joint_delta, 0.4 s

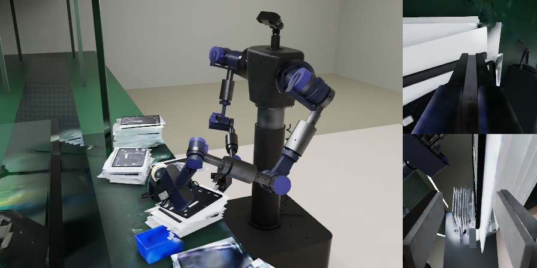R joints 107 -98 -146 -56 62 -29 43, 323 177 85, 70 72 -1, 0 -1 -100, 36. L joints 54 72 -89 -78 -50 91 -40, 608 349 140, 21 -58 -79, 26 -74 62, 0. Camera 936 1677 930, -32 -88 -34, -94 34 0

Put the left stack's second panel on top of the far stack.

R508494496517496490509499 L500502499498498499497540
